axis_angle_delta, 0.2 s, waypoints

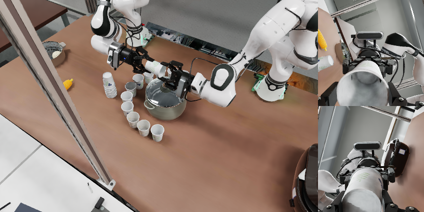R 492 -37 371, -1 100 -1, 34 0 -94, 56. L 492 18 370, 1 -100 0, -34 0 94, 72. Camera 1142 422 1090, -51 -33 -80, -53 85 -1

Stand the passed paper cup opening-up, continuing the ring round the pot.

right position: 0.0 0.0 0.0; rotation: 0.66 0.10 0.74 0.2; gripper: 2.3
left position: 0.0 0.0 0.0; gripper: 3.2
